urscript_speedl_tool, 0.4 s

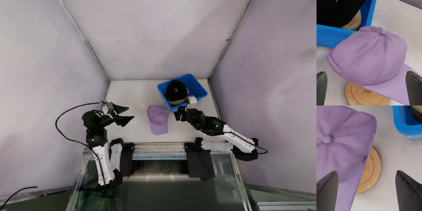R 123 656 343, -42 41 81, 91 21 36, 51. L -185 595 308, 84 0 54, 54 -9 -84, 70. Camera 976, -2 86 51, 100 2 0

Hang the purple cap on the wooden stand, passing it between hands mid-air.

speedl(in_tool([0.000, -0.001, 0.001, 0.00, 0.00, 0.00]), a=5) # right
rq_move(106) # right
speedl(in_tool([0.000, 0.000, 0.000, 0.00, 0.00, 0.00]), a=5) # left
rq_move(51) # left
